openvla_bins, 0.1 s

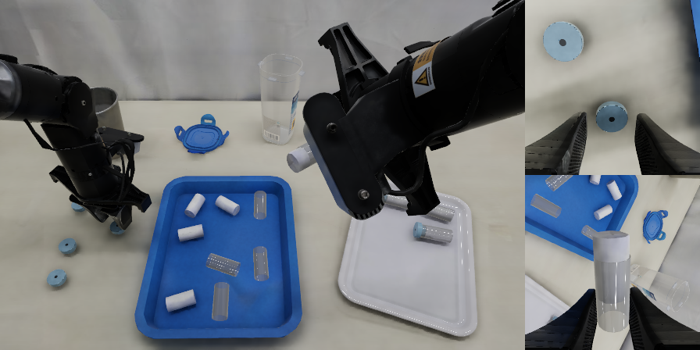R 70 -32 354, -35 16 92, -45 -89 -2, 22. L -241 67 578, -1 70 71, 93 26 -25, 36. Camera 506, 1 -68 -73

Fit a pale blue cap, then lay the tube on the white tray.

128 128 128 128 128 128 0 128 130 129 128 128 128 93
